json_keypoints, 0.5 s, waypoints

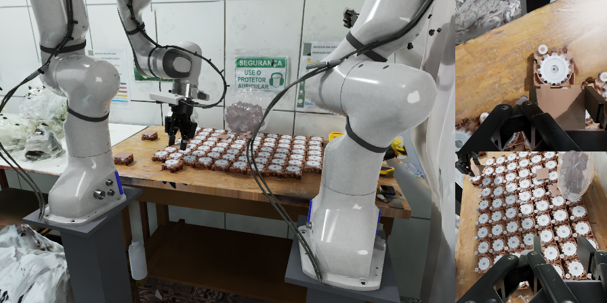R 603 -253 331, -13 70 -70, 96 -8 -25, 45. L 288 218 80, -23 10 -97, 37 93 0, 56. Camera -654 -278 450, 89 29 -35, 31 -95 0
{"right": {"points": [618.0, -336.6, 415.7, 571.2, -250.4, 339.4, 633.9, -255.3, 323.0]}, "left": {"points": [315.9, 206.5, 196.5, 301.9, 253.5, 80.5, 273.5, 182.6, 80.4]}}

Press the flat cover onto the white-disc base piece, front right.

{"right": {"points": [617.5, -337.3, 415.9, 570.9, -251.1, 339.5, 633.4, -256.2, 323.1]}, "left": {"points": [277.9, 222.1, 173.6, 256.3, 250.8, 57.6, 242.6, 216.7, 57.6]}}
